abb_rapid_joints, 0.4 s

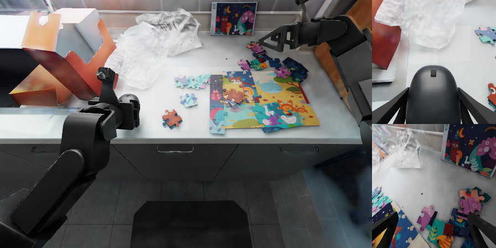R joints -47 30 21 -52 -64 44 55, 728 -251 96, 51 70 -50, 66 -69 -29, 96. L joints 5 -29 -31 125 14 36 -66, 495 190 50, 76 -8 -64, -9 -100 1, 62. Torso joints 80. Base. Camera 219 25 430, 50 0 -87, -1 -100 0
T_ROB_R: MoveAbsJ [-46.8,30.4,21.0,-51.6,-64.0,43.6,54.8], vmax, fine, tool0;
T_ROB_R: g_MoveTo 96.3;
T_ROB_L: MoveAbsJ [4.6,-28.8,-30.6,125.3,13.9,35.7,-65.8], vmax, fine, tool0;
T_ROB_L: g_MoveTo 62.3;
Set_torso [80.0];
Set_base [0.0,0.0,0.0];

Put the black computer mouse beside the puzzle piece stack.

T_ROB_R: g_MoveTo 97.7;
T_ROB_L: MoveAbsJ [4.7,-26.6,-32.7,122.8,11.6,35.7,-64.6], vmax, fine, tool0;
T_ROB_L: g_MoveTo 57.1;
